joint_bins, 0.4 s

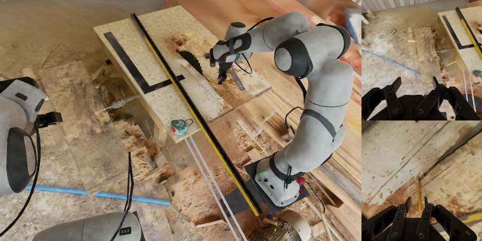R joints 14 29 -16 -116 12 139 -73, 576 -404 51, -8 0 -100, 89 -46 -7, 40. L joints -10 -68 19 -161 21 122 -5, 344 449 397, 47 1 -88, -1 -100 -2, 88. Camera -75 253 992, 43 -30 -85, -39 -91 12

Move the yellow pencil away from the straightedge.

127 131 129 129 129 130 128 115 128 128 128 128 128 128 128 255
